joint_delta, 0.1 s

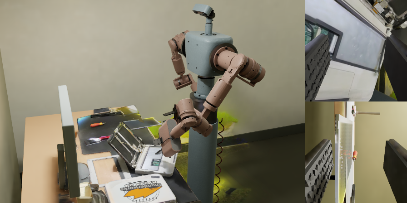R joints -116 71 13 -86 -121 75 27, 181 -177 26, 97 25 0, 0 0 100, 40. L joints -121 -95 60 -103 -38 132 -2, 430 339 112, 15 -71 -69, -7 -70 71, 43. Camera 938 1679 873, -32 -88 -34, -94 34 0

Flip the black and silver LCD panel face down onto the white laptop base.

R510513505536497510528501 L516496475494457498484499
